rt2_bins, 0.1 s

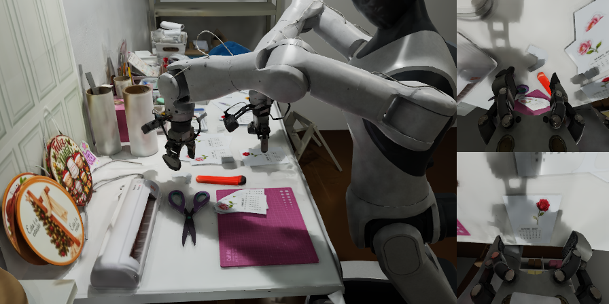R 351 -75 48, 0 0 -100, 32 -95 0, 121. L 566 103 65, 4 -2 -100, -47 -88 0, 67. Camera 278 1025 631, 14 -86 -49, -99 -16 0

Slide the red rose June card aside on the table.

0 128 129 127 127 128 128 0 128 129 129 128 128 128 111
